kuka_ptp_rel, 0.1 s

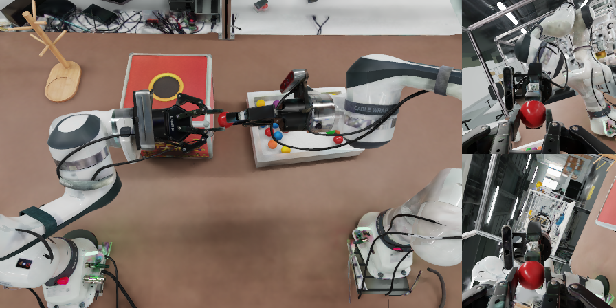R joints 51 -29 1 -151 126 131 -66, 237 -15 480, -1 100 1, 35 1 -94, 34. L joints -17 -34 -33 -151 -130 120 147, 238 13 478, 2 -100 1, -94 -2 -35, 34. Camera -73 23 1027, 38 -5 -92, -9 -100 2

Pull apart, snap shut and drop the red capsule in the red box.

R: PTP_REL {A1 0.04, A2 0.05, A3 -0.02, A4 0.04, A5 0.02, A6 0.01, A7 -0.03}
R: GRIP(0.0)
L: PTP_REL {A1 0.27, A2 -0.02, A3 -0.26, A4 0.03, A5 -0.07, A6 -0.10, A7 -0.04}
L: GRIP(0.0)
